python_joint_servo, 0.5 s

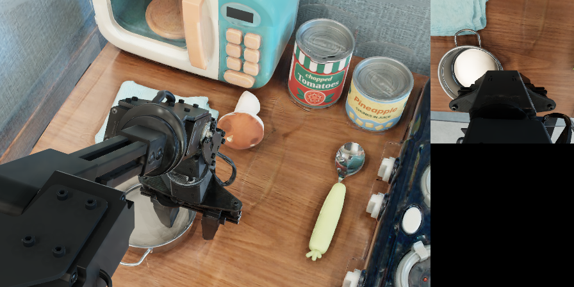R joints 5 13 31 2 45 -3, 287 29 35, 1 1 -100, 10 -99 -1, 36. Camera 19 -124 614, 51 24 -82, 42 -91 0
arm.servo_j([0.092, 0.224, 0.542, 0.028, 0.786, -0.045])
arm.gripper.move(0.036)

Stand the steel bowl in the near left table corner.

arm.servo_j([0.092, 0.232, 0.529, 0.028, 0.805, -0.047])
arm.gripper.move(0.000)
